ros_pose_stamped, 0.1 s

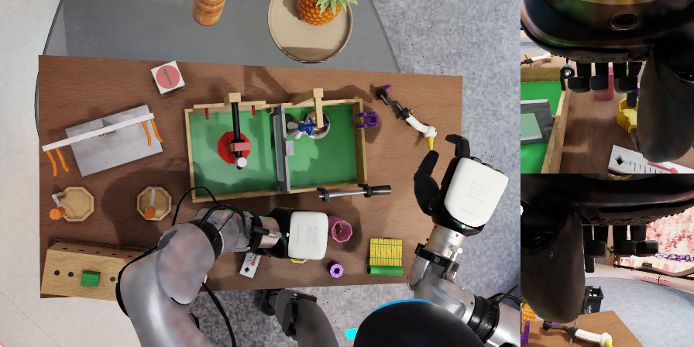R 336 -261 305, 63 -29 -72, -66 30 -69, 27, tips -30 -75 204, -28 -119 214, -11 -72 124, 12 -75 124, 33 -86 130. L 141 -14 197, -28 -13 -95, -7 -99 15, 37, tips 3 76 200, 4 130 208, 10 76 122, 32 81 120, 54 87 122. Camera 314 189 1016, -4 -18 -98, 3 -98 18
right_pose: {position: {x: 0.3359, y: -0.2606, z: 0.3050}, orientation: {x: -0.502, y: 0.780, z: -0.315, w: 0.201}}
right_gripper: {position: 0.0273}
right_thumb: {thumb_x: -0.0299, thumb_y: -0.0753, thumb_z: 0.2043}
right_index: {index_x: -0.0281, index_y: -0.1190, index_z: 0.2145}
right_middle: {middle_x: -0.0110, middle_y: -0.0715, middle_z: 0.1242}
right_ring: {ring_x: 0.0121, ring_y: -0.0754, ring_z: 0.1239}
right_little: {little_x: 0.0325, little_y: -0.0856, little_z: 0.1303}
left_pose: {position: {x: 0.1412, y: -0.0143, z: 0.1972}, orientation: {x: 0.986, y: -0.046, z: -0.141, w: 0.072}}
left_gripper: {position: 0.0368}
left_thumb: {thumb_x: 0.0032, thumb_y: 0.0764, thumb_z: 0.2002}
left_index: {index_x: 0.0044, index_y: 0.1304, index_z: 0.2082}
left_middle: {middle_x: 0.0099, middle_y: 0.0761, middle_z: 0.1218}
left_ring: {ring_x: 0.0322, ring_y: 0.0805, ring_z: 0.1201}
left_little: {little_x: 0.0536, little_y: 0.0866, little_z: 0.1216}

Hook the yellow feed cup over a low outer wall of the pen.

right_pose: {position: {x: 0.3359, y: -0.2606, z: 0.3049}, orientation: {x: -0.501, y: 0.780, z: -0.315, w: 0.201}}
right_gripper: {position: 0.0329}
right_thumb: {thumb_x: -0.0299, thumb_y: -0.0758, thumb_z: 0.2041}
right_index: {index_x: -0.0280, index_y: -0.1185, index_z: 0.2144}
right_ring: {ring_x: 0.0121, ring_y: -0.0755, ring_z: 0.1238}
left_pose: {position: {x: 0.1403, y: -0.0159, z: 0.1980}, orientation: {x: 0.986, y: -0.046, z: -0.141, w: 0.076}}
left_gripper: {position: 0.0444}
left_thumb: {thumb_x: 0.0032, thumb_y: 0.0769, thumb_z: 0.2001}
left_index: {index_x: 0.0044, index_y: 0.1298, index_z: 0.2081}
